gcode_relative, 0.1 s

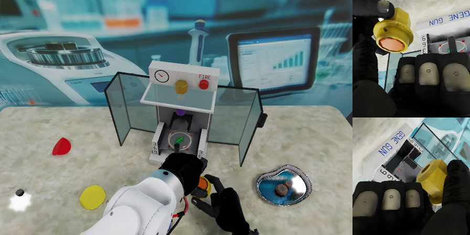R 366 -87 114, 45 89 0, -89 45 0, 43, tips -43 -95 214, -42 -161 211, -15 -109 143, -2 -110 132, 8 -111 124. L 360 -73 177, 7 -53 -84, 100 7 4, 44, tips -34 100 211, -35 165 210, -10 112 139, 3 112 130, 13 114 120. Camera 74 -14 715, 70 0 -72, -1 -100 0

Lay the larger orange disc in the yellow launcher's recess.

T1 G91 G1 X0.0 Y0.0 Z0.0 A0.0 B0.0 C0.0 S26.4
T2 G91 G1 X-1.9 Y6.7 Z6.2 A-0.1 B0.2 C0.2 S47.2
